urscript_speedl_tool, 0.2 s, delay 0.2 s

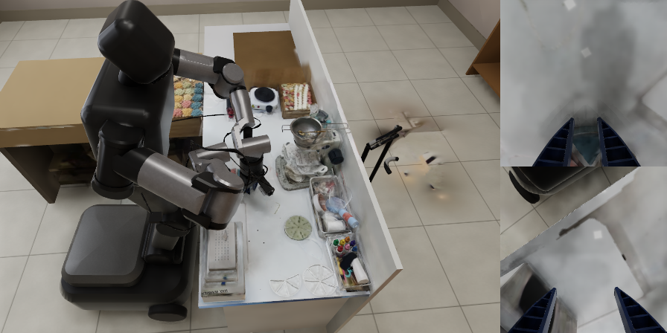R -122 1059 637, 0 100 0, 47 0 88, 60. L 6 1121 752, 0 100 0, -73 0 -68, 24. Camera 1142, 0 79 62, 100 0 0

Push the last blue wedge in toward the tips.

speedl(in_tool([0.000, 0.000, 0.000, 0.00, 0.00, 0.00]), a=5) # right
rq_move(104) # right
speedl(in_tool([-0.057, 0.002, -0.002, 0.00, 0.00, 0.00]), a=5) # left
rq_move(204) # left
